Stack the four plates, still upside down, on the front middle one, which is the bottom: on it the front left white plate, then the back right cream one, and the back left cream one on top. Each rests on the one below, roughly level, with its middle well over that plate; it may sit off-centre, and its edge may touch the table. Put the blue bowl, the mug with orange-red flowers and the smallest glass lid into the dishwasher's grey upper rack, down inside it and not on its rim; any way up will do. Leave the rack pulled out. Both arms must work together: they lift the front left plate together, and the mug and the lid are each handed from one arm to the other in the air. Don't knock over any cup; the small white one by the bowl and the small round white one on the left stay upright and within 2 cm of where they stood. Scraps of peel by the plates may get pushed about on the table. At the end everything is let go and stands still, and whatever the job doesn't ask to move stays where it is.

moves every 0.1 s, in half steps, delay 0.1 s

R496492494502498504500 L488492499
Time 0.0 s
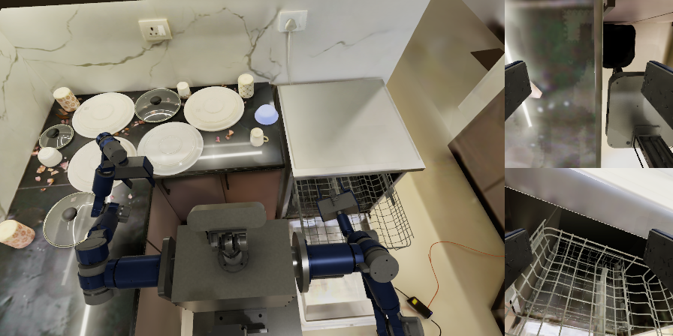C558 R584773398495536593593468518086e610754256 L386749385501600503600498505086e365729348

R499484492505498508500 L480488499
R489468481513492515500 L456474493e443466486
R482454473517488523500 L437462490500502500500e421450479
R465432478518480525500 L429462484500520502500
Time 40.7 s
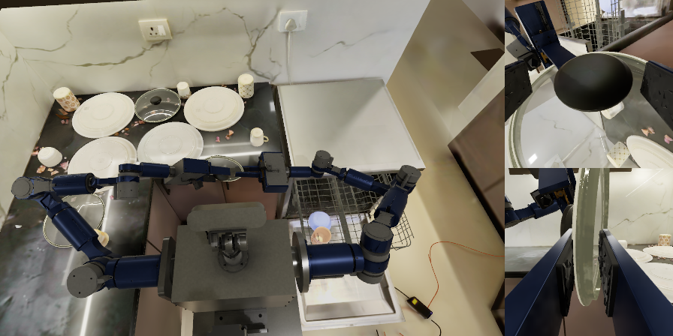C558 R485713379402483492491502600015e627712358 L473711373576559527436575514085e344672340

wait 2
R514502501
R528506504
R560512506
R586516507
R602530502502506492490 L488492497
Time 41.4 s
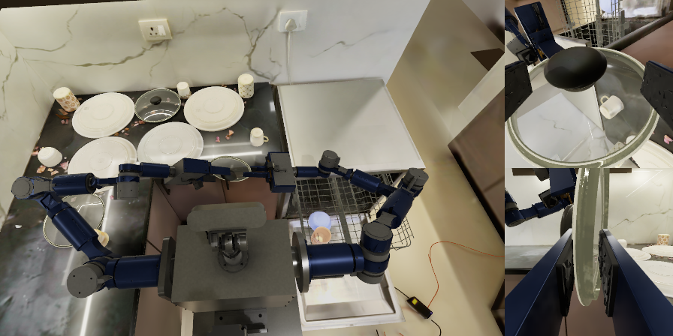C558 R494715380402483491491502600015e633710353 L473711373576559527436575514085e344671340

R610540497505510486490 L478482493
R603554486509518477490 L457478489500500504500
R588564477514522469490 L437474488499500510500
R586568471516522467490 L416500501494496526500
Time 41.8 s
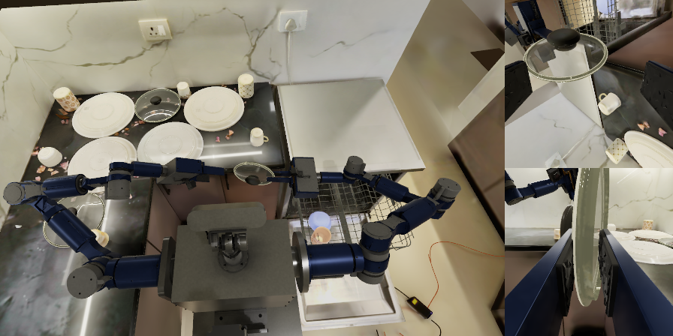C558 R516724377400496500500497600015e648701338 L466707371574561527434574515085e340670336

R590568474518526467490 L401528510491494542500
R592570470518526465490 L391534511491494550500
R594574470516526463490 L387536513493496552500
R596576470516528463490 L387536513493496552500
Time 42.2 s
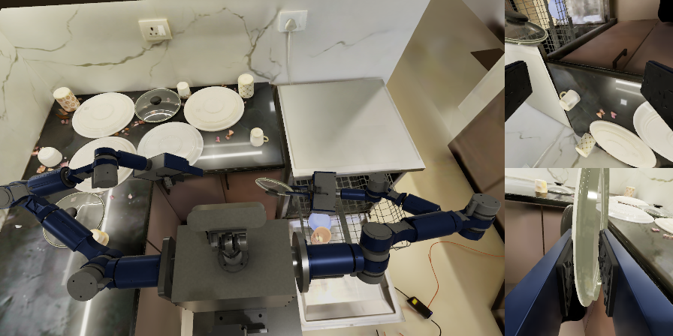C558 R535739371404520520516481597015e657687316 L444712373550583526414550508085e340664332

R598576468516528461490 L385536513491494554500
R600576470516526461490 L385536515491494554500
R602576474516526461490 L387536515491496554500
R603576484511524459490 L387536513491496552500
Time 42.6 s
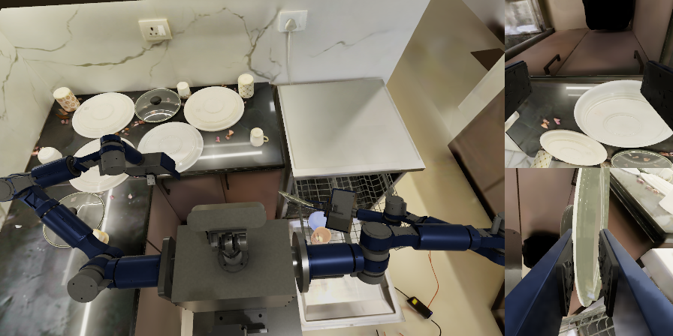C558 R556756365420543542525461588015e659675297 L418720376512597520401512502085e345657334

R602574496507520456490 L389534509493496552500e529494524
R604576505505518454490 L394528503493496554500
R606576509503518454490 L398522502491494554500
R602574508503516454490 L402518498491494554500
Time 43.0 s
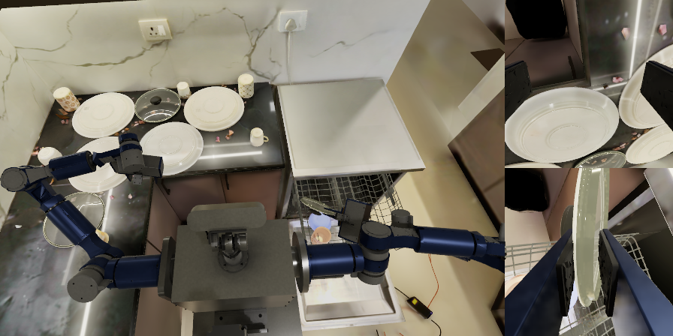C558 R579773364446563555523448582015e657669291 L394727378472595514404471499085e352654339

R600572508503514454490 L404518494491496554500
R594568510503514456490 L406518494491496552500
R588566509503514460490 L404518496493496552500
R569572524506508466490 L404518494491496554500
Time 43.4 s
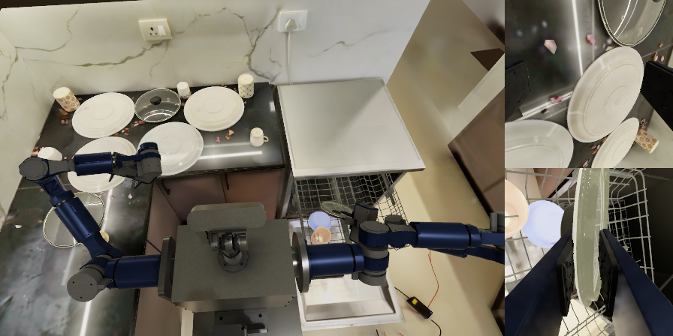C558 R601788367477575562513439578015e658673299 L372731377436576506423436498085e360655345

R552576539512504473490 L406516494491494554500
R530580558515498481490 L406516494491494552500
R512582569517492485490 L410520494491496550500e508564531
R505582572519492489490 L424536495494498530500e487564517
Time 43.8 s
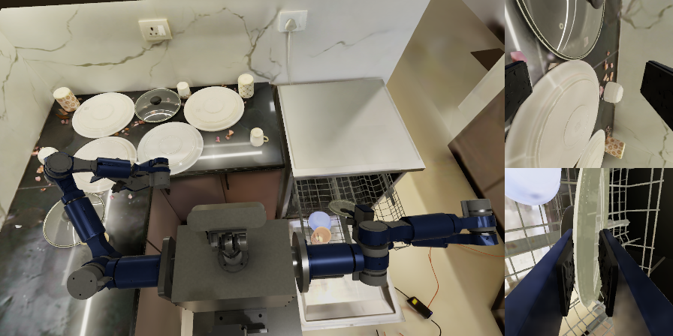C558 R612805377492572569502431572015e658689314 L352734376411545499455411501085e365663352

R499580572519490491490 L436552496497500512500
R499568554512492493490 L456542497
R498558538506496496490 L474530496
R496542526 L488514497
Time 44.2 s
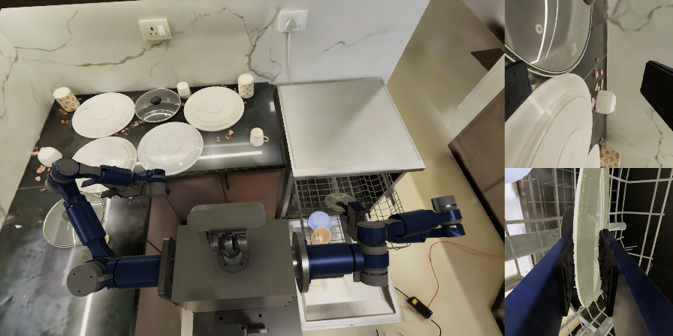C558 R612820390492564576494424564015e653707325 L340742376406535497465406502085e361672354

R495532516 L498504500
R498516508
hold
hold
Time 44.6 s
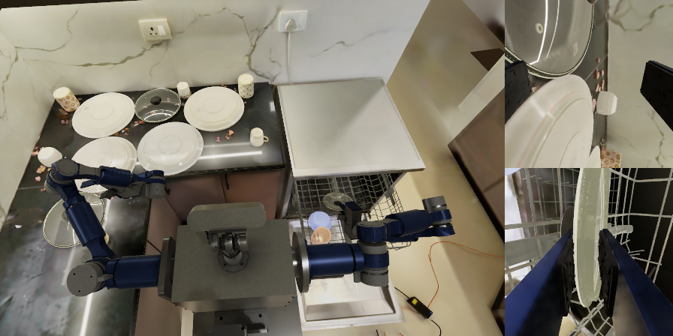C558 R612826393492564576493423564015e651712328 L339743375406535497465406502085e361673354

hold
R500500500502500500540
R500500500502500500540
R500500500500500500539
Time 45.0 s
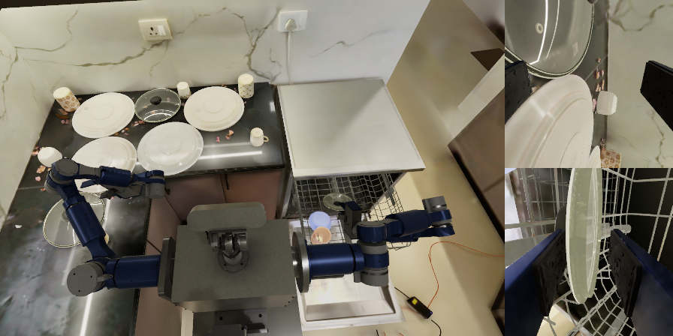C558 R612826393492563577494422563042e651712327 L339743375406535497465406502085e361673354

R500500500500500500516
hold
hold
hold
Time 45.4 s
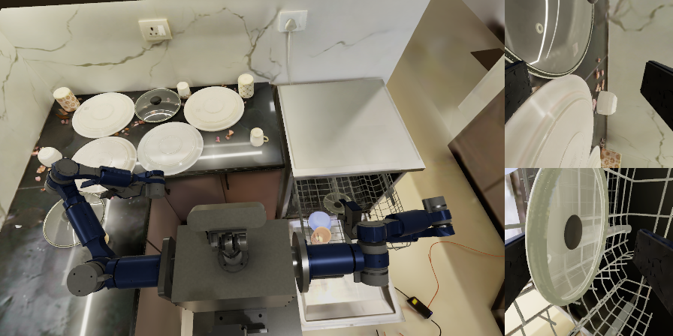C558 R612826393492563577494423563069e651712327 L339743375406535497465406502085e361673354

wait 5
R501492490
R501486482
R502474468
R503464458
R485458459496494498500
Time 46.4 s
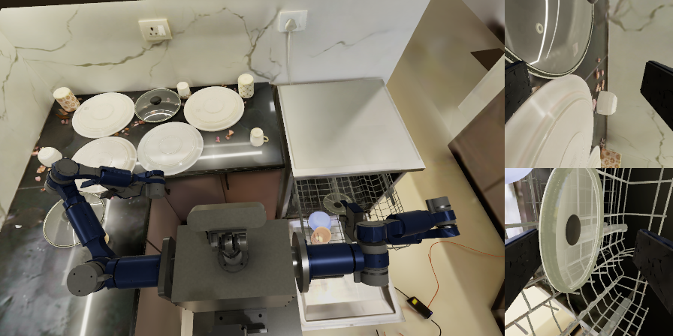C558 R612821389492563577494422562069e653709325 L339743375406535497465406502085e361673354

R466452462494490498500
R446440463492486499500
R430432462490482499500
R426430463490482497500
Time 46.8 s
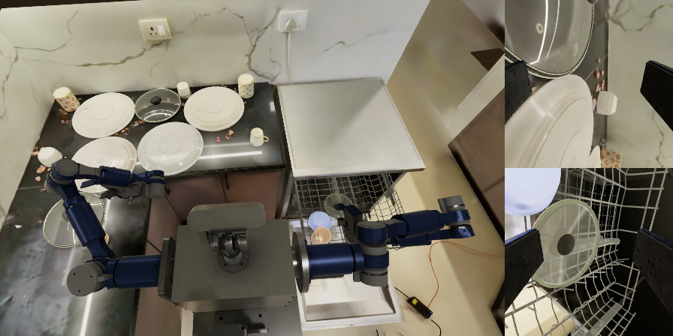C558 R602809380485567573486426565069e656700322 L339743375406535497465406502085e361673354

R424430461490482497500
R436440468492486499500 L494510508
R449450475492488499500 L489520515
R465468482494492500500 L491518511
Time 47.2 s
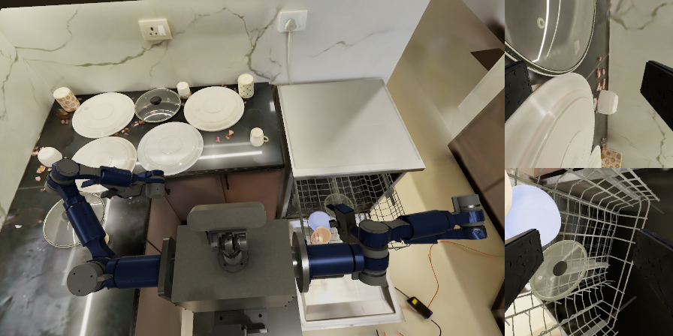C558 R587796372478572566476431568069e657691319 L338745377407535498465407502085e361674354

R479480491498496502500 L496516506
R490492495 L498510502
hold
hold
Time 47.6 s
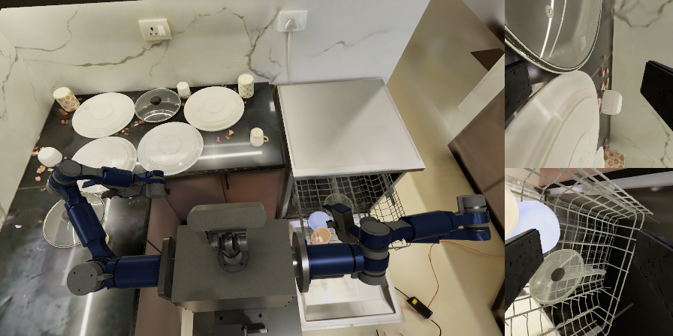C558 R583792370475573564474432568069e658689317 L337748378407536497464407502085e361676355

hold
R490496499500498500480 L492500501
R480492499502494500480 L486502505
R454484499504484502493 L480502507
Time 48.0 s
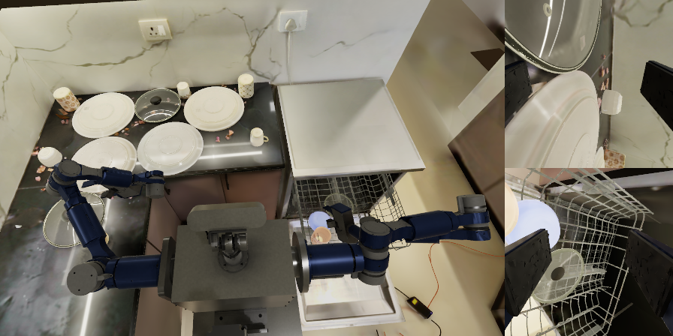C558 R582792370475573564473432568054e658689318 L336748378406535498465406503085e360676354

R434478498506478504500 L475500508
R410468496508470506500 L479500509
R390462497510464507500 L485502509
R384458499509464509500 L492504507
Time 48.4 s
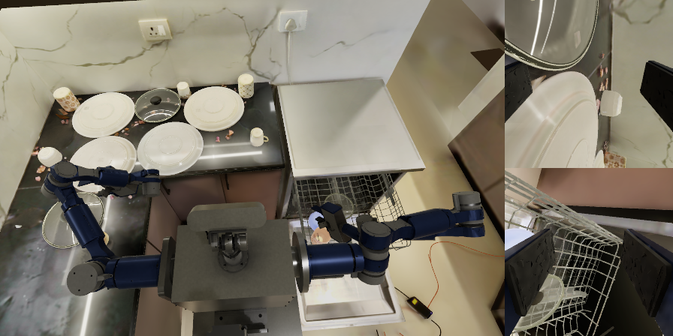C558 R566786369460569561463428558050e656692322 L332748380406535497465406504085e358676353

R380456498511462509500 L498506506
R387448511513470511500 L500502506
R392440523511478513500 L499498508
R400434536513486515500 L502496506508498501500
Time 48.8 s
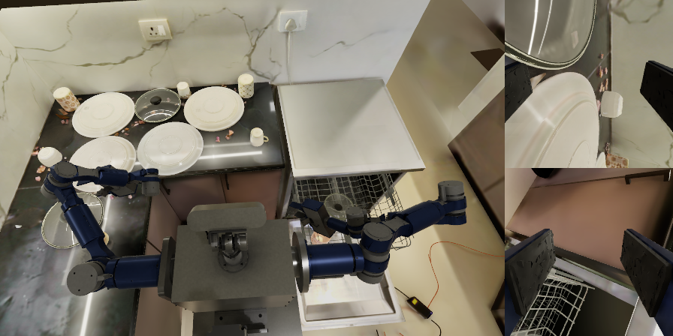C558 R541776370441560554456420541050e651696334 L331748380406535496465406506085e358676353

R405428544513494517500 L502492502512496501500
R407428544513496517500e445512571 L502490492532490500500
R407428546513496515500e442510568 L503488484550482501500
R407426546513494515500 L505488480562478502500
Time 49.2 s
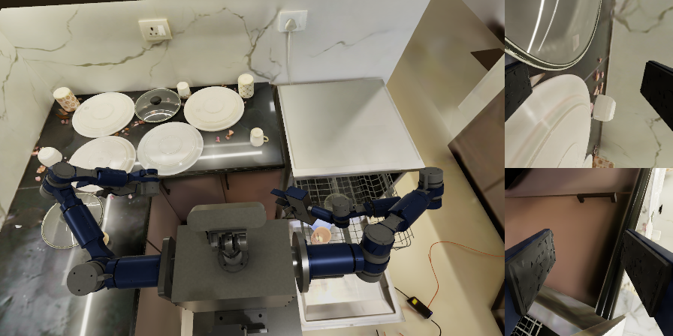C558 R521761380432547556464412531050e641700348 L331747378406535496466407489085e356676352

R407426546513496517500 L507488478572474503500
R409426546513496517500 L507488480576472505500
R407426544513496517500 L509488483578472507500e484530493
R409426546513496517500 L511490491578476505500e484532493
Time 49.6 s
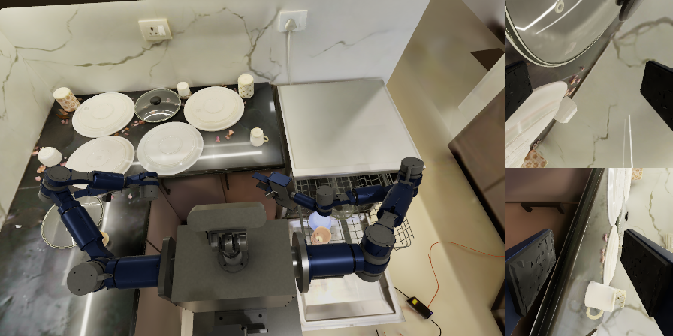C558 R501745390425533558474406521050e628702360 L332744372406534495477426437085e353679350

R409428546513496517500 L508490497580478505500
R419436539511496515500 L508490502578480507500
R432446532509498513500 L507492510574482505500
R453462521507498508500 L507494514566482504500
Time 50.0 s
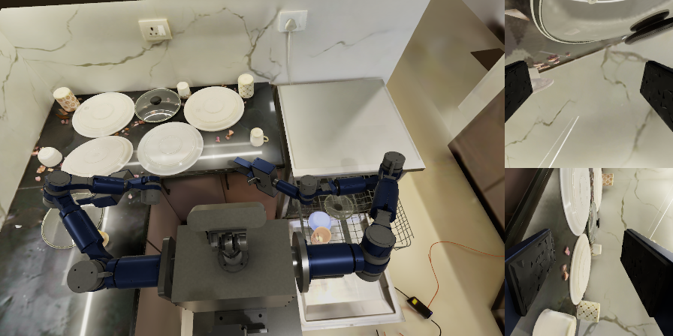C558 R483730400421519559485402511050e615704367 L334742371405530498494475403085e351684350

R471476512506498504500e477494511 L507496516560482504500
R488490505 L507500520556488504500
R496498502 L503504520550490503500
L503506518548488503500
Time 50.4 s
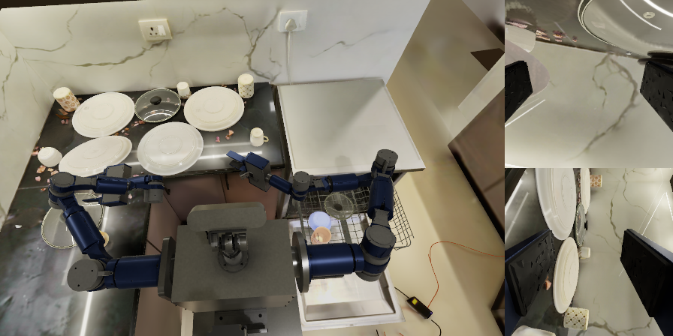C558 R478726403420514559489401508050e610704369 L335741376404528501505523403085e352688350

L503504520548488505500e506530504
L503506522544488503500
L503508522542488499500
L501504512522494499500
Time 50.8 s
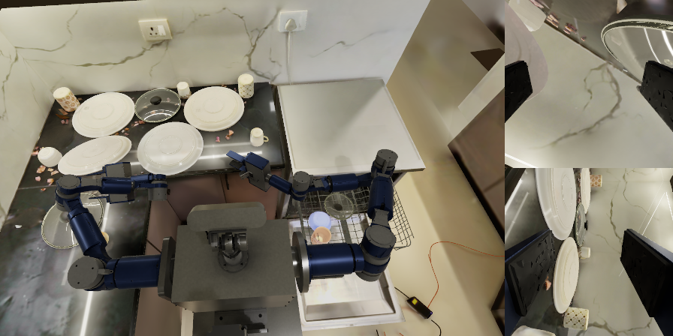C558 R477726403420514559489401508050e610704369 L336743380403525502513556418085e354693351

hold
hold
hold
L496498506494512504500
L493498514486524507500
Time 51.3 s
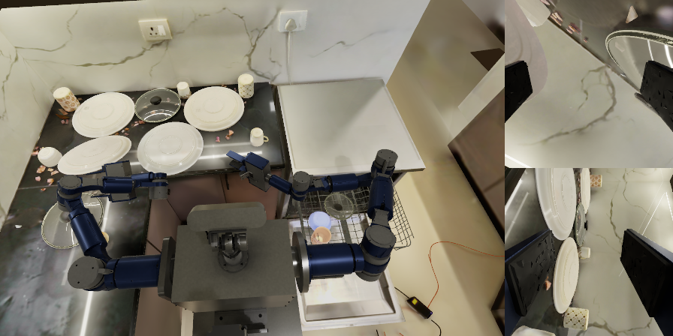C558 R477726403420514559489401508050e610704369 L336743381403525503513560421085e354693351

L487496511471536512500
L484490507457544517500
L480482505442546526500
L476476504432548534500
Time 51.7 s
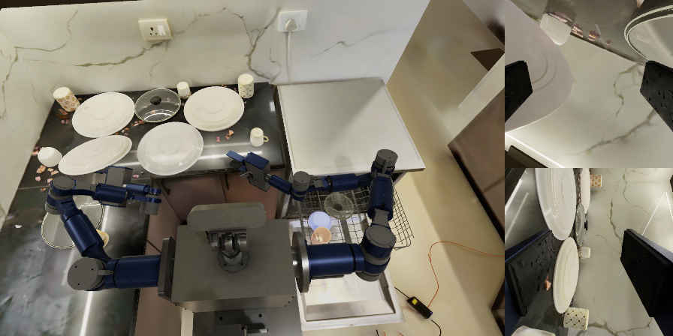C558 R477726403420514559489401508050e610704369 L333741384405518525482535408085e349690348

L476468506423548541500
L477462511419546549500e464452466
L485460515420540555500e476452474
L491458519424536557500
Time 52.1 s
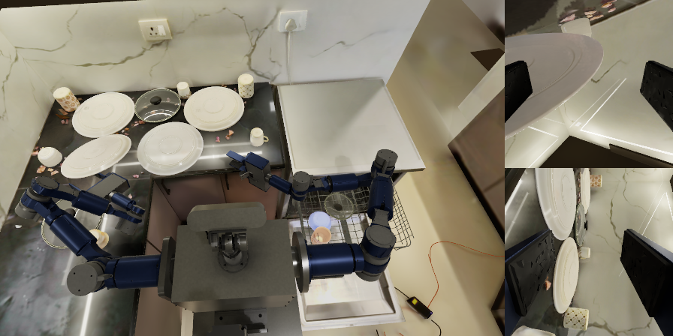C558 R477726403420514559489401508050e610704369 L328735386414510550450464421085e343680343

L498460524428530560500
L506462526432526560500
L512470529436520558500e539442516
L512474527440516556500e545454519
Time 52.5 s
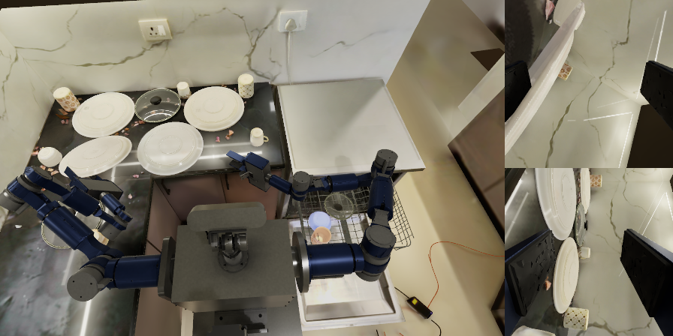C558 R477726403420514559489401508050e610704369 L328728390423506563468411469085e348666344

L515484521449512547500
L515486519459508542500
L507494508479504521500
L502498502
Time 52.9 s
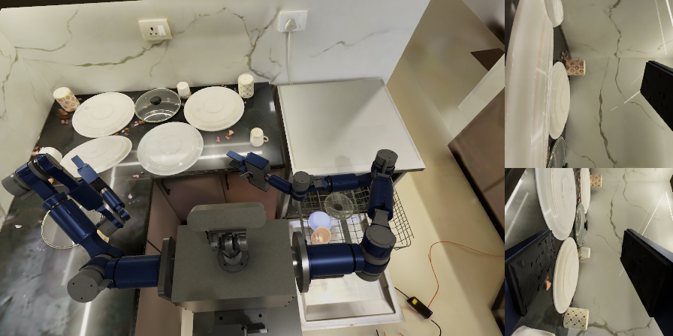C558 R477726403420514559489401508050e610704369 L331725395427504568498400504085e357658348

hold
hold
hold
L500510500500498500460
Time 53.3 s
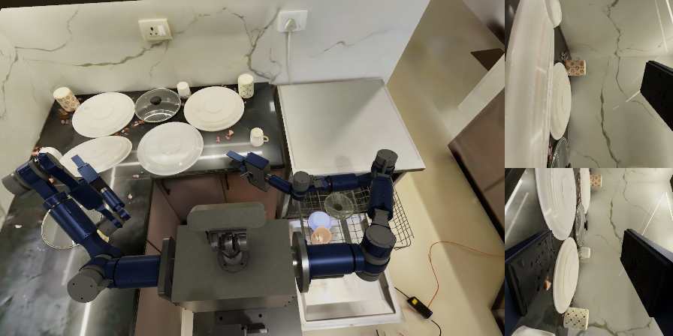C558 R477726403420514559489401508050e610704369 L331724395427504568500400505085e358658348

L500524500500500500460
L498526498500500500460
L500520498500500500460
L500520498500500500468
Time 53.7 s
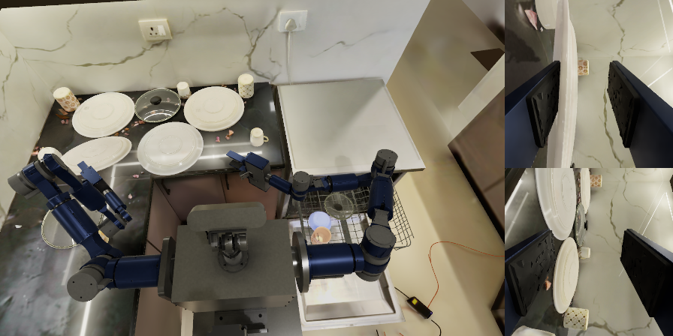C558 R477726403420514559489401508050e610704369 L332729395427504568499400505025e358662350

L500520498500500500483e490528505
L500520498500500502492e488528503
L500522498498500502492
L500516498498500500492
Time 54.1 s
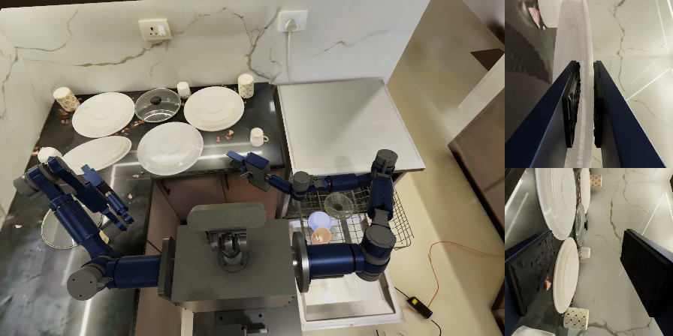C558 R477726403420514559489401508050e610704369 L332732395427502568499400503008e357666351

L500508500
L510504499500498498492
L520502495500496494492
R486502499 L538502494503492490492
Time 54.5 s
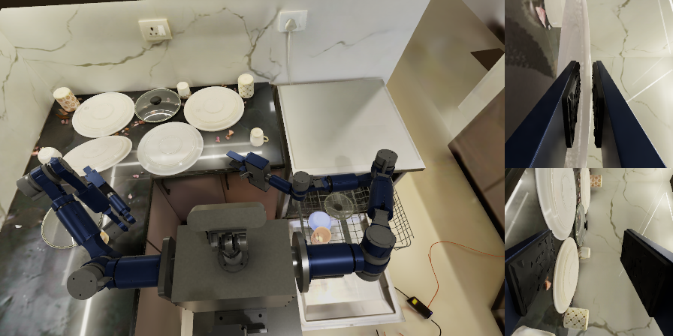C558 R477726403420514559489401508050e609705369 L333733395426504568497400503008e358669352

R472502498498498502500 L553502493507490486492e509522509
R440506498498494504500 L559504492507492484492e511528511
R414510499500492504500 L561506492505492484492
R398510496500492504500 L571506490507494488492
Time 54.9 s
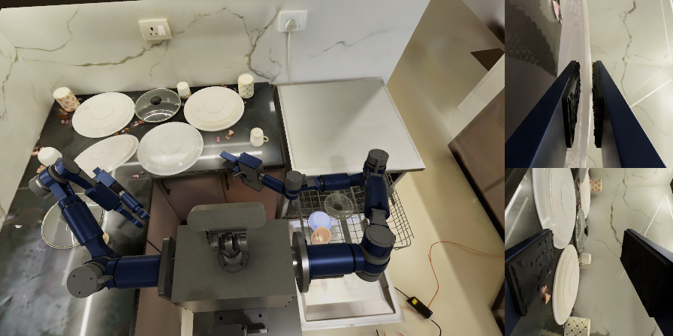C558 R468727403418513556490401509050e602707371 L345734393423509563487401498008e362673355

R394510497500492504500 L579508489507496490492
R392510495500490504500 L587510489504498492492
R394512495500490504500 L591508490506498494492e561552526
R392510495500492504500 L589508492506498494492e561554522
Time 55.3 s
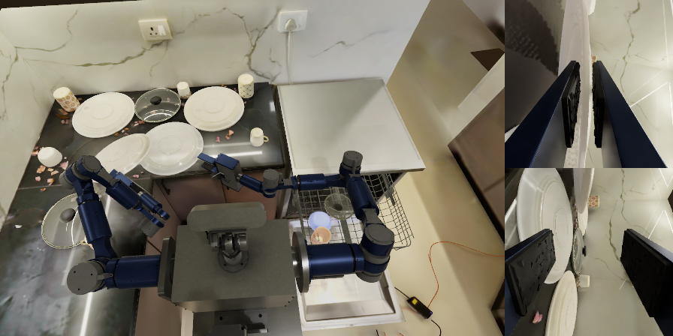C558 R445730403415511551492401508050e583712373 L362735391422511561480402493009e374679361

R392510495500492504500 L585510489504498494492
R398510496498492504500 L563508492
R404508496498492504500 L538506494502500498492
R430504496500494504500 L518502497
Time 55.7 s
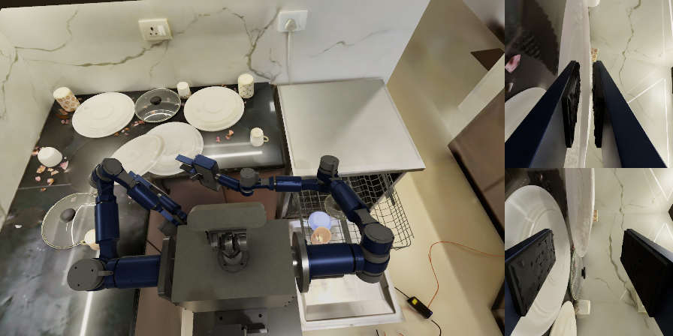C558 R423732403412509546494401508050e565716370 L378736390421511561478403489009e385687364

R456504495 L504500500e516486501
R480502495 Le512484501
R496500498
hold
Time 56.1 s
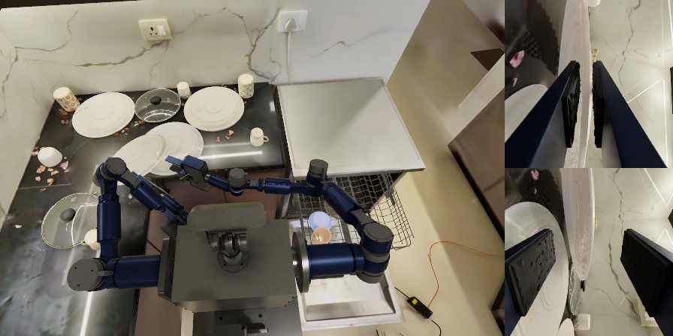C558 R415733402411508544496400508050e556717367 L379736390421511561478403488009e388686364

hold
hold
R490498507500498500480
R481498513498498502480
R467498522498500502493
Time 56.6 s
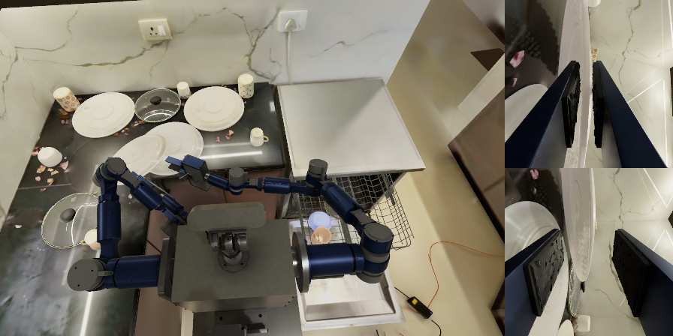C558 R414733403410507544496400508034e555716367 L379736390421511561478403488009e388686364

R452498527
R450500525498500502500
R451500521
R463500516
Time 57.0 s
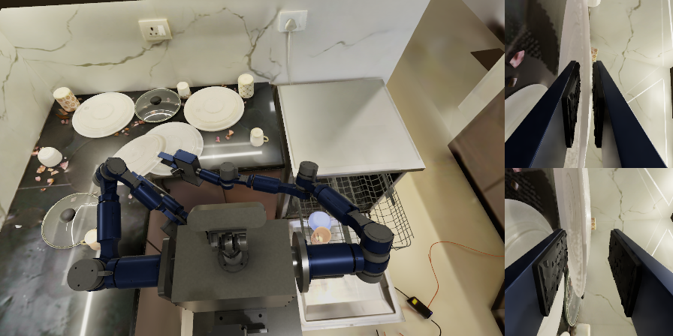C558 R404732409410507544497400509031e545714363 L379736390421511561478403488009e388686364

R473500508
R484498503
R494500498
R500500498
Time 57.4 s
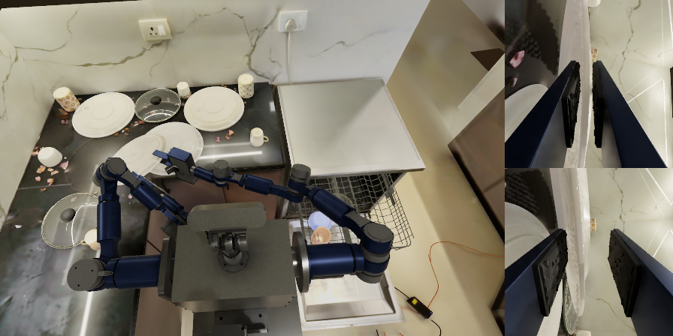C558 R400733411410507544497401510031e538713359 L379736390421511561478403488009e388686364

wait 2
R500500500500500500495
R500500500500500500495
R500500500500500500490
R500500500500500500490
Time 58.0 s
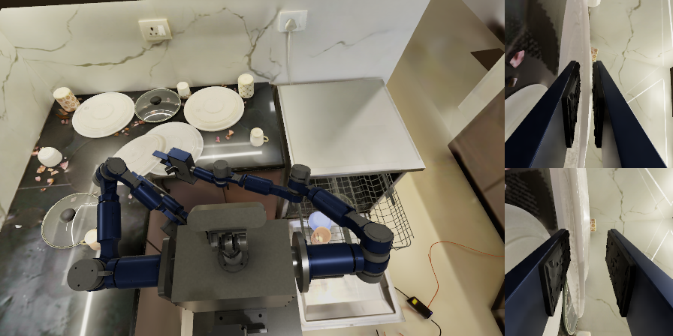C558 R400733411410507543497401510024e538713359 L379736390421511561478403488009e388686364

R500500500500500500490
R500500500500500500491
R500500500500500500493
R500500500500500500495
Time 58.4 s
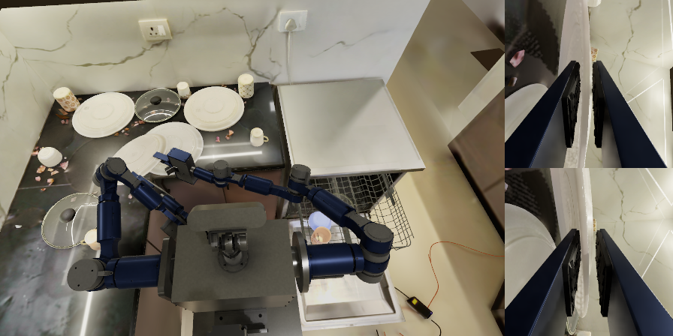C558 R400733411410507543497401510009e538713359 L379736390421511561477403488008e388686364

R500498500500500500495
R500500500500500500495
R500500500500500500495
R500498500498500500505
hold
